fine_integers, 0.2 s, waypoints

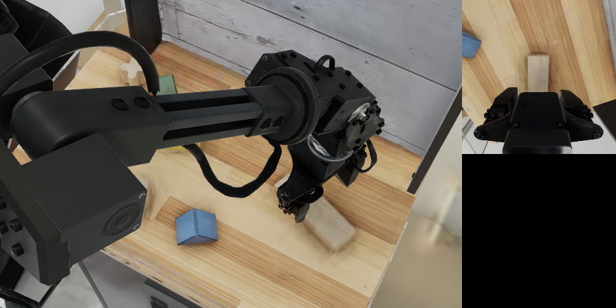R 298 -127 52, 2 -1 -100, 92 -39 2, 51. Camera 16 -177 611, 44 22 -87, 46 -89 0
29795,-12662,5188,26046,17300,153,5100

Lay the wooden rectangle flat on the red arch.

29392,-12653,4878,26367,17176,59,5100
